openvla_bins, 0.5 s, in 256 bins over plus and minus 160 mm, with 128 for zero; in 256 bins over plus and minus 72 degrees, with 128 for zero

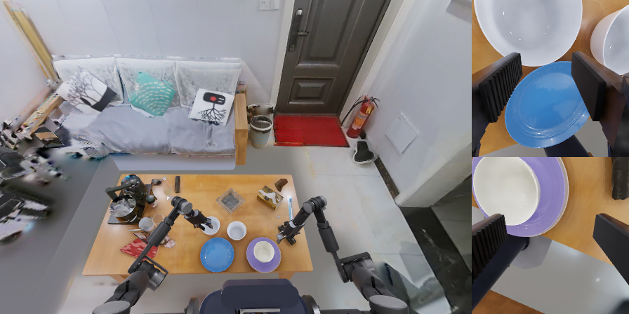R 267 465 1253, -20 71 68, 91 -13 40, 73. L -172 429 1361, 37 61 70, 93 -28 -25, 45. Camera 1423, 2 -67 -74

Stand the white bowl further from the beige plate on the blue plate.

128 130 128 128 128 128 255 89 117 148 128 117 130 121
